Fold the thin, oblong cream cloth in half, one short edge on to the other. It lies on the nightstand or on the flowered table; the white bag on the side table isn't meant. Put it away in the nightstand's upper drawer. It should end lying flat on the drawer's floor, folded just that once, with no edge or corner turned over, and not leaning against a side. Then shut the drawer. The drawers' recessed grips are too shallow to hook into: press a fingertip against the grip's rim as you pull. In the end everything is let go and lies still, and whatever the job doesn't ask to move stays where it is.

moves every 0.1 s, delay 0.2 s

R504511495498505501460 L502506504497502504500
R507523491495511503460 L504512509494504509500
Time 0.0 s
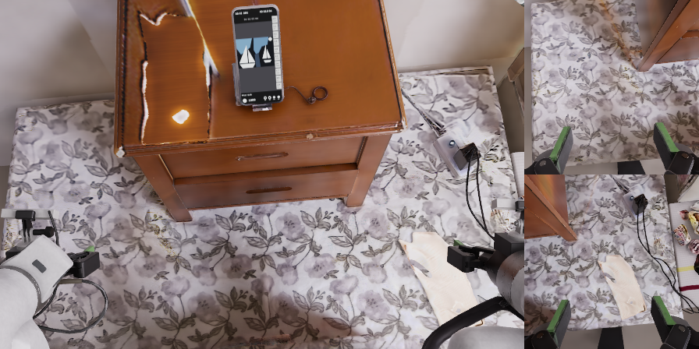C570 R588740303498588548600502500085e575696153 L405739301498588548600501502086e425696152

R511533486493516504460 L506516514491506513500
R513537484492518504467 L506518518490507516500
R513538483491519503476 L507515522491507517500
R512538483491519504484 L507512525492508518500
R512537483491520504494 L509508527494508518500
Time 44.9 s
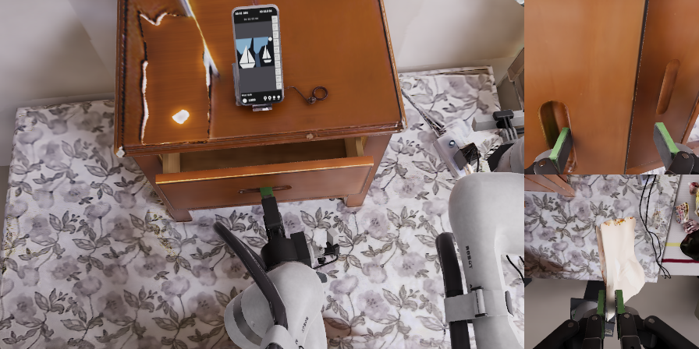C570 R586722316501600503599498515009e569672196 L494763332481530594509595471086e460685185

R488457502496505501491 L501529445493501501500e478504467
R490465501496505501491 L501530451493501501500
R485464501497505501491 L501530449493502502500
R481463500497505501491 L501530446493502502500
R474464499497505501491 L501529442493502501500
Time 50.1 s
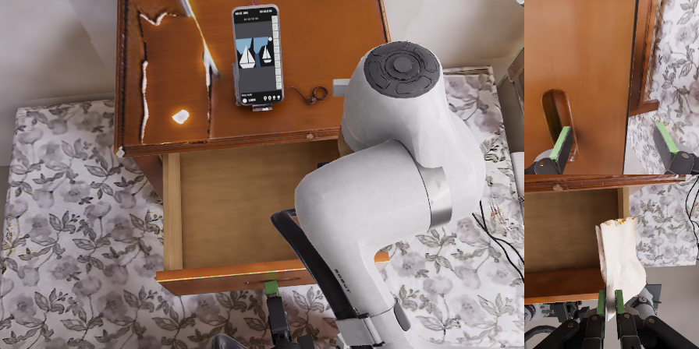C570 R526698313501600499600499506009e567670212 L496762286481535592507594466086e423686163

R459512506
R454514507
R453522507
R456528507
R464527507
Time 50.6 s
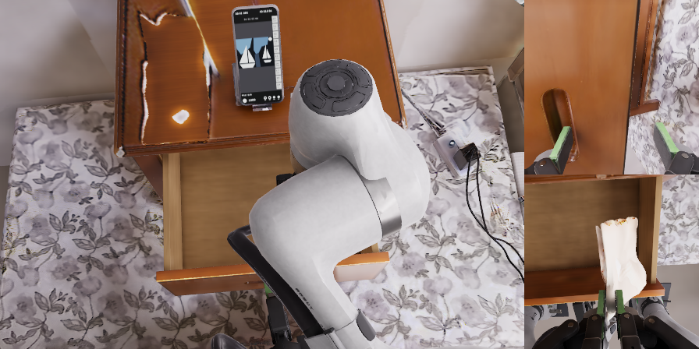C570 R512702311501600498600499506009e565670214 L495761287481535592507594466086e423686163

R471534507
R474539506
R479538505
R480542504
R482545504
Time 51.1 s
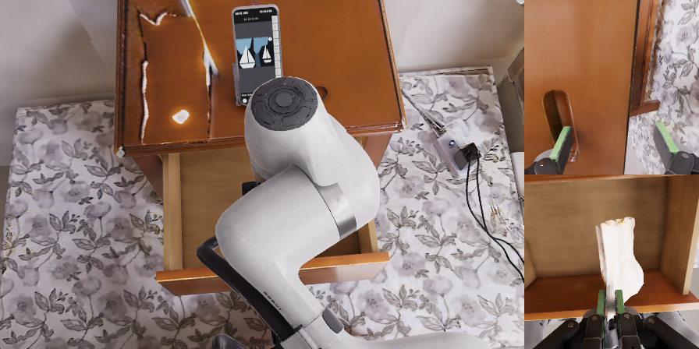C570 R501713312501600498600499507009e564671216 L496761286481535592507594466086e423686163

R483545503
R483548503
R483549503
R485544503
R485545503
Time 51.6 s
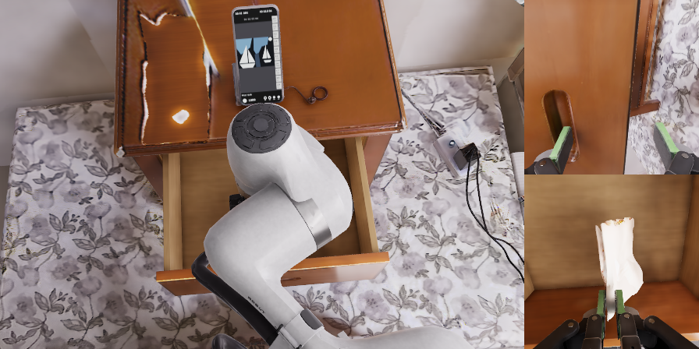C570 R495729312501600498600499507009e564671216 L496761286481535592507594466086e423687163

R485546503
R489535503
R489535503
R489534503
R489530504
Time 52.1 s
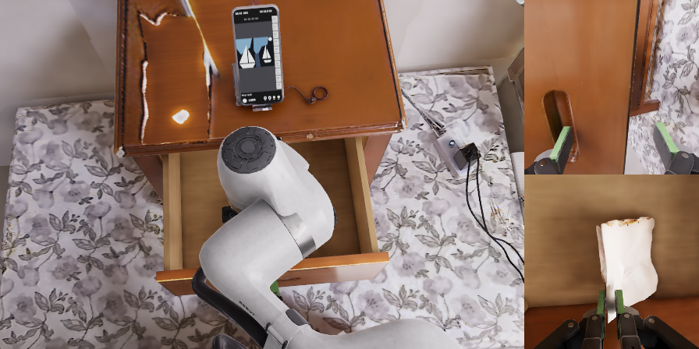C570 R491743312501600498600499507009e563671218 L496761286481535592507594466086e423687163

R488528503
R488525503
R488522504
R490516504
R491514504
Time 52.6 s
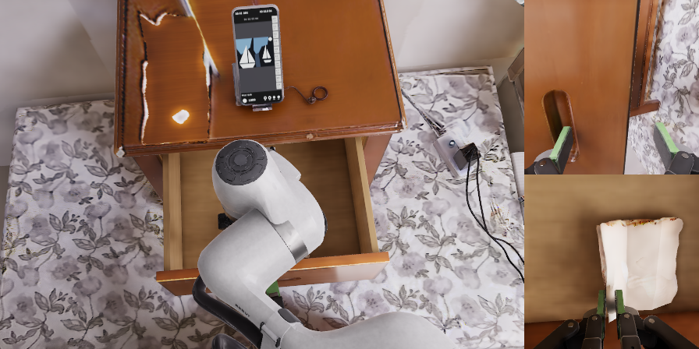C570 R488752311501600498600499507009e563671220 L496761286481535592507594466086e423687163

R491513504
R491513503
R490513503
R490513503
R490513503
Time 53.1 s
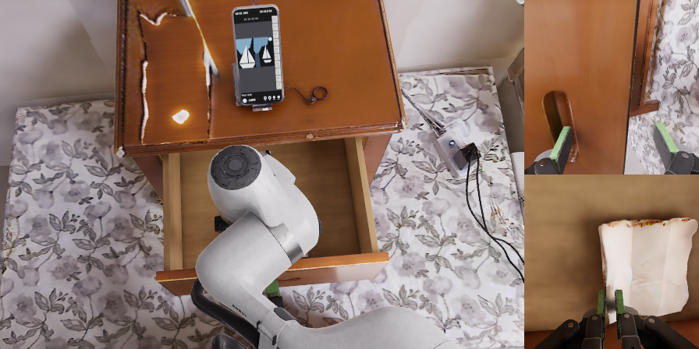C570 R487755311501600498600499507009e562671222 L496761286481535592507594466086e423687163

R492511504
R494508504
R495506504
R495505504
R496504504
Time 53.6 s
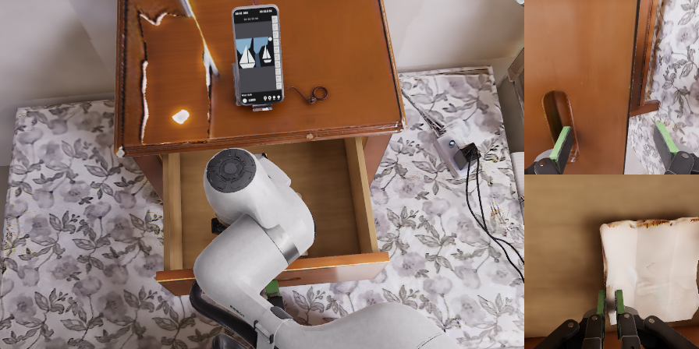C570 R485758311502600498600499507009e562671223 L496761286481535592507594466086e423687163

R496504504
R497504503
R498503502
R499502501
R501500501
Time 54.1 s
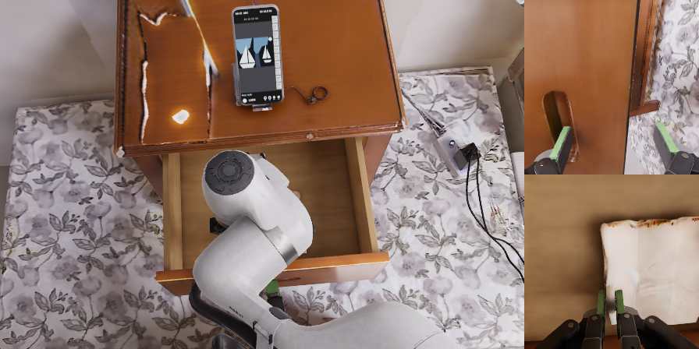C570 R484759312501600499600499507009e562671223 L496761286481535592507594466086e423687163

hold
R502499501
hold
hold
hold
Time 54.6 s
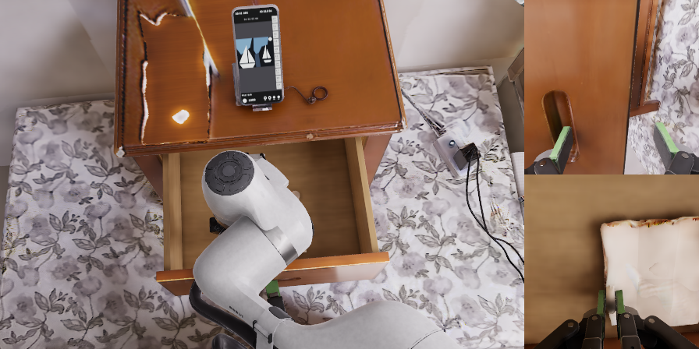C570 R484759312501600500600499506009e562672224 L496761286481535592507594466086e423686163

hold
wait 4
R500499500500499500525
R500499500500499500525
R500499500500499500524
R500499500500499500516
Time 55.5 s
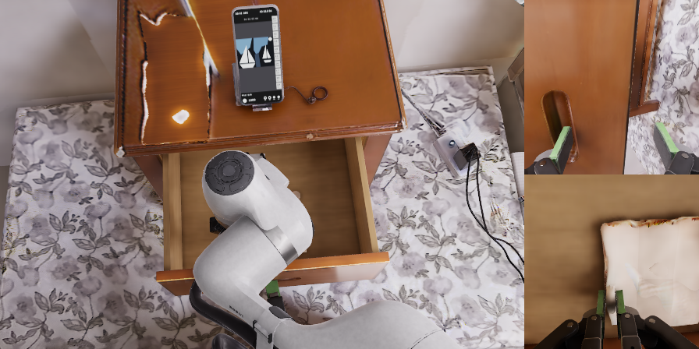C570 R484759312501600500600499506019e562672224 L496762286481535592507594466086e423686163

R500499500500500500507
hold
hold
hold
hold
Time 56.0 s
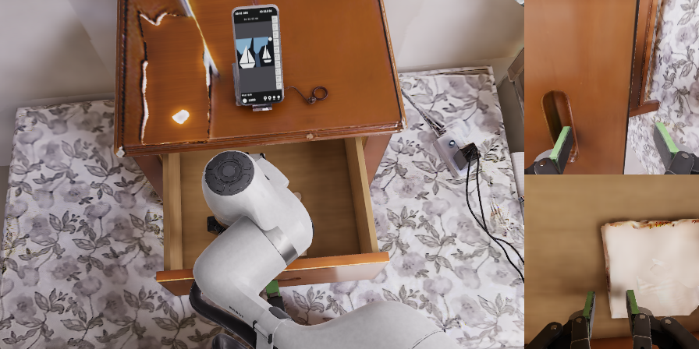C570 R484759312501600500600499506034e562671223 L496762286481535592507594466086e423686163

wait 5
R500487500
R500474500
R504460499
R509452498
R518447498
R525445499
R532443499497500501500
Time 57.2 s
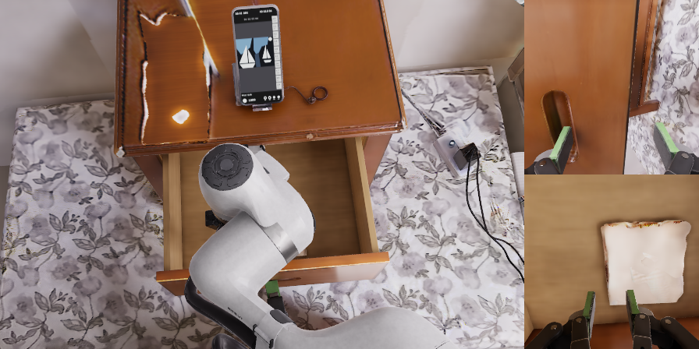C570 R486747313502600502600498506034e562671220 L496762286481535592507594466086e423686163

R536442498497500502500
R538441498497500502500
R538441497497500502500
R537442497497499502500
R536443498496499503500
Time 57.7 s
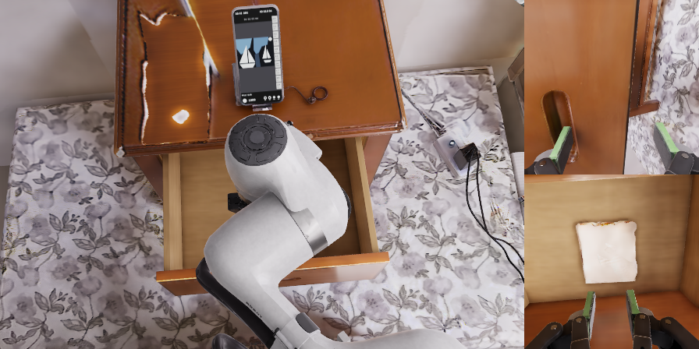C570 R500725315503600503600497506034e564671214 L496762286481535592507594466086e423686163

R524460497496499503500
R512478497496499503500
R501493497496499503500
R497500496496499502500
R497501496496500502500
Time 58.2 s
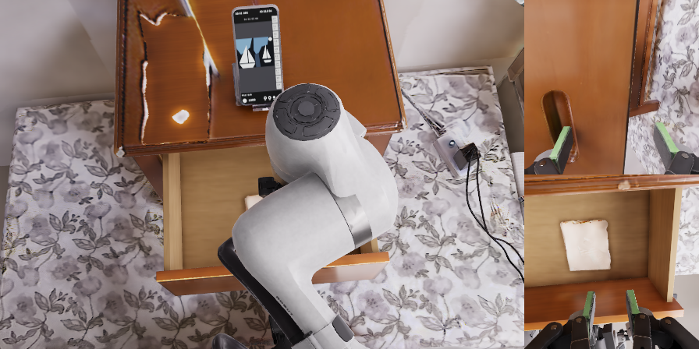C570 R510711315503600504600497506034e565670211 L496762286481535592507594466086e423686163

R497501496496500502500
R497500498496500502500
R498500500497500502500
R499499502
R499499502
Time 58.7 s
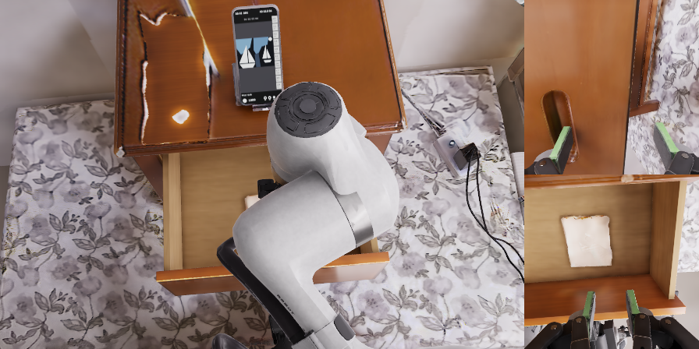C570 R509711313501600501600499506034e565670212 L496762286481535592507594466086e423686163

hold
hold
hold
hold
hold
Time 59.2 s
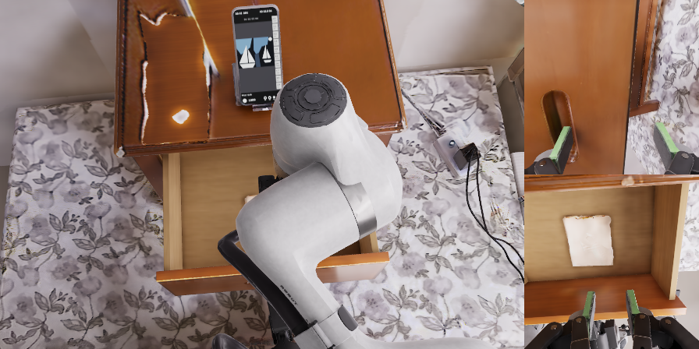C570 R509711314500600500600500506034e565670213 L496762286481535592507594466086e423686163

hold
hold
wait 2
R514496495500500499540 L499501503
R528491491500500499540 L499501507
R532489489501500500540 L499501508
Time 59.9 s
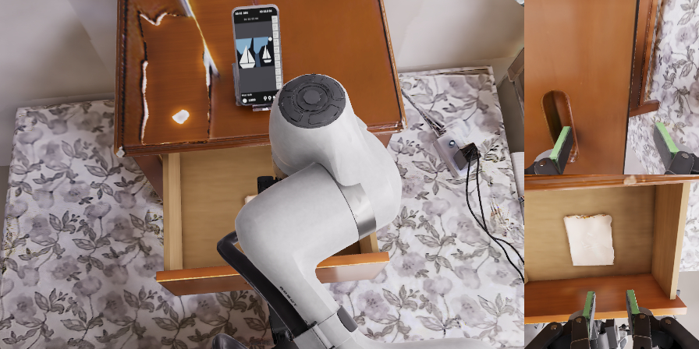C570 R509711314500600499600500507037e566670212 L496762287481535592507594466086e424686163

R538486486502500500539 L499501512
R541487482502500500531 L499501514
R537491482501500500523 L500502514
R539492482501500500514 L500502521
R541492482501500500506 L499502528
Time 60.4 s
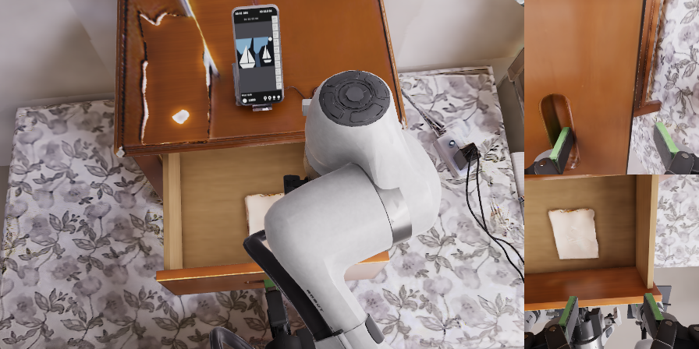C570 R522704310500600499600500506079e567670207 L495762290481535592506594466086e426686163

R537494484 L499502529
R539493484 L499501535
R541493483 L499501540
R537494485 L499501537
R539493485 L499501542
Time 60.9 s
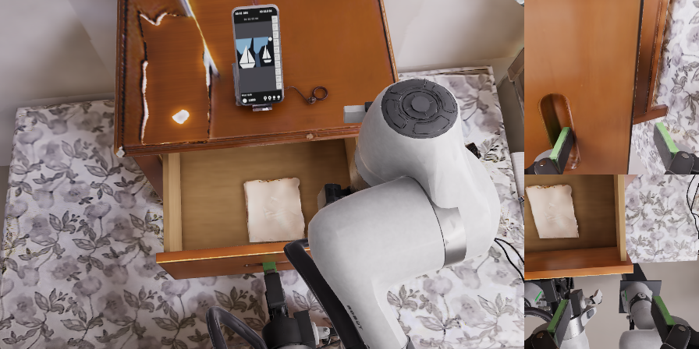C570 R536699305500600499600500506085e569671200 L494762299481535592505594466086e433685167

R541492484 L499501546
R538494486 L500501543
R527498490 L500500546
R517502494 L500500548
R509505497501500497500 L500500544
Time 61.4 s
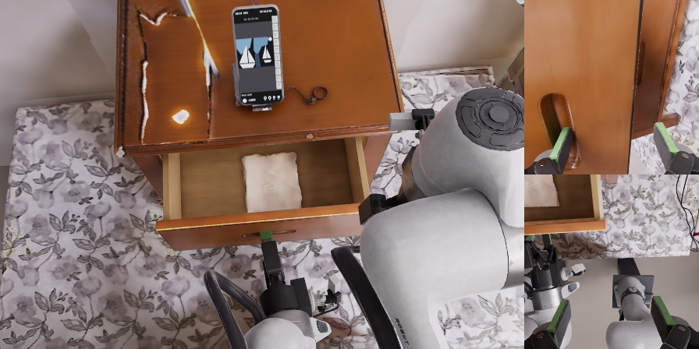C570 R548694300498600499600502506085e570672195 L493762314481535592505594465086e443682175

R507506499501500497500 L500500546
R507506499501500497500 L501500549
R506506499501500497500 L502500544e507488549
R506505500501500497500 L502499546500500497500
R504503501502500497500 L502499545500500497500
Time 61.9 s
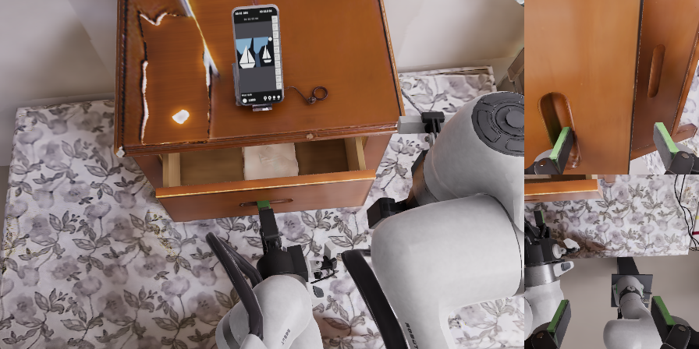C570 R549695299498600499600502506085e570672193 L491762329480534592504594466086e450679188

R502501501 L503499537501500497500
R500500502 L504499533501500497500
R499500503 L504498528501500497500
R500500504 L505498522
R500500504 L505498520
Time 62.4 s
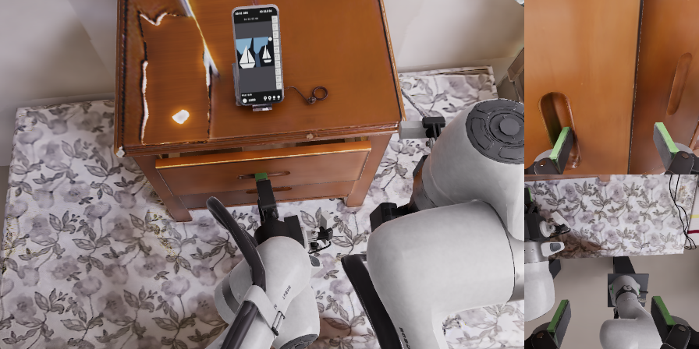C570 R550696298501600500600499507085e570673192 L490763342481536591505593465086e451676202

R500500503 L505498518
L505498515
L505497513
L505497513
L505497511
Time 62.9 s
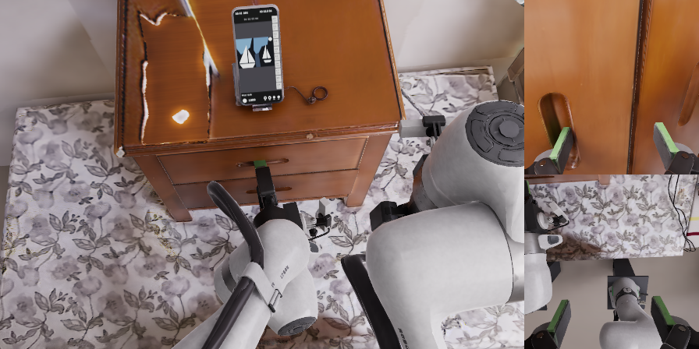C570 R550696299501600501600499506085e570673192 L490763348481536591505593464086e449675209

L505496511
L505496512
L505496510
L505496508
L504494507
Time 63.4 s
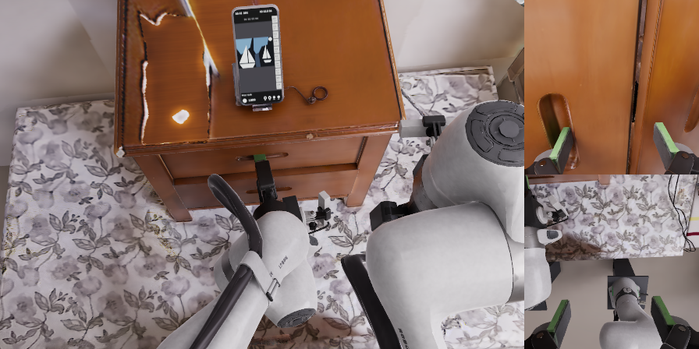C570 R550696299501600501600499506085e570673192 L490763350481536591506593464086e448675213

L504494507
L504494507
L504494507
L504494507
L504494507
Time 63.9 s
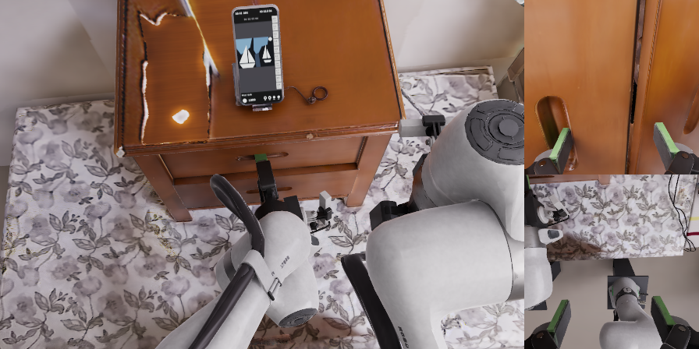C570 R550696299501600500600499506085e570673192 L491764350481536591506593464086e448675213

L504494507
L504494507
L504494507
L504494507
L504494507
L504494507
L504494507
L504494507
L504494507
L505494497
L505494487
L507494473
L508497462
L506497460
L504494463503499501500
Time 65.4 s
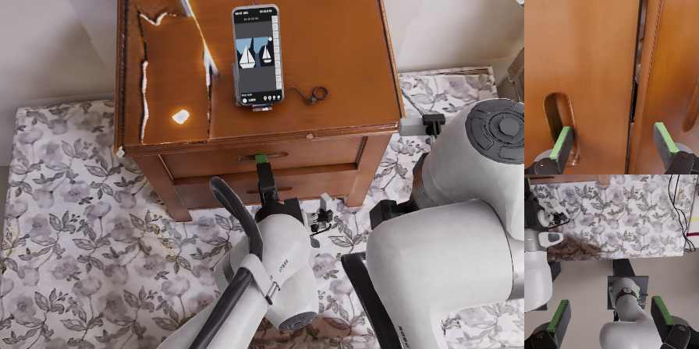C570 R550696299501600500600499506085e570673192 L492763346482537591508593463086e448675210

L501493468503499502500
L499493472503499502500
L498494476
L498495480
L498496482
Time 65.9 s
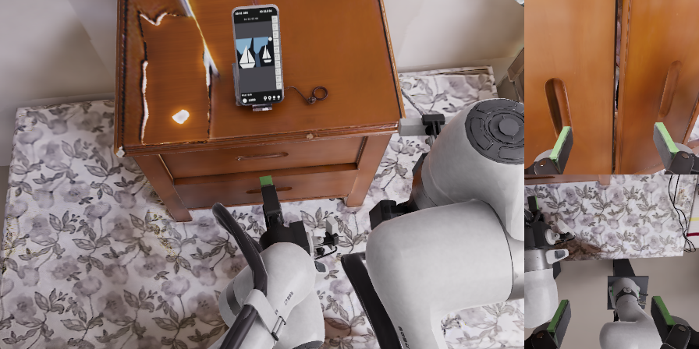C570 R550696299501600501600499507085e570673192 L493763336482536591507593465086e449676200

L498497483
L499497483
L499497483
L499497485
L499497488
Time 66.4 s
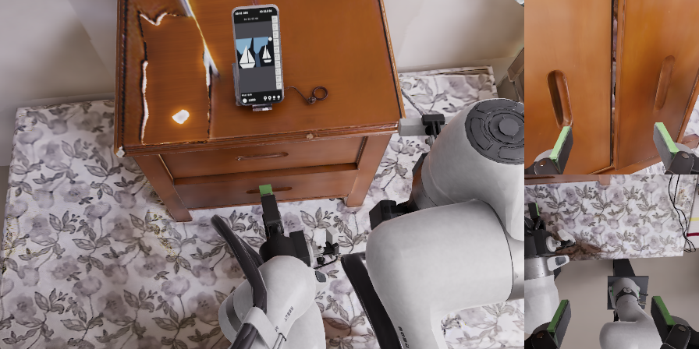C570 R550696299501600501600499507085e570673192 L493762332481536592507593465086e449677194

L499498491
L498498493
L498498493
L499498494
L500498496
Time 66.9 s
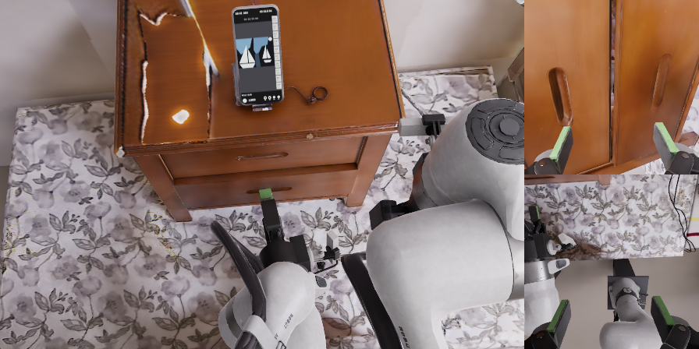C570 R550696299501600501600499507085e570673192 L493762330481536592507593465086e449678192

L500499498
hold
hold
hold
hold
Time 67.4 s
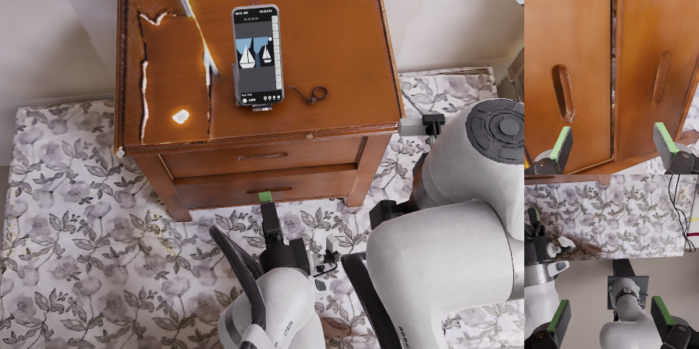C570 R550696299501600501600499507085e570673192 L493761329481534592506594466086e449678189

hold
hold
hold
hold
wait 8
L501498500
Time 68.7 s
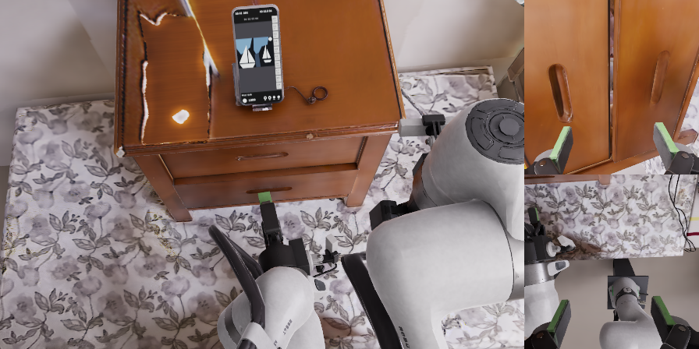C570 R550696299501600500600499507085e570673192 L493762329481535592507594466086e449678190

L502498500
L502498500
L502498500
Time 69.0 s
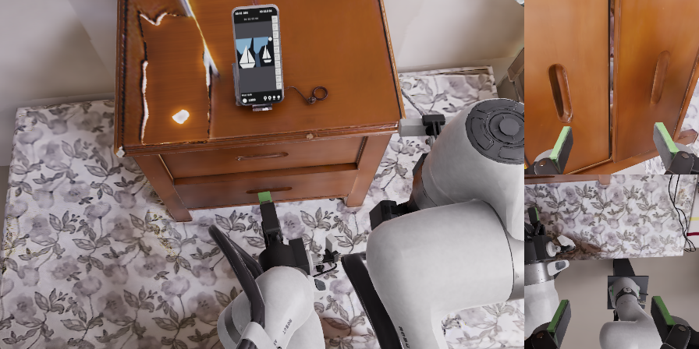C570 R550696299501600500600499507085e570673192 L493762329481535592507594466086e449678190

done
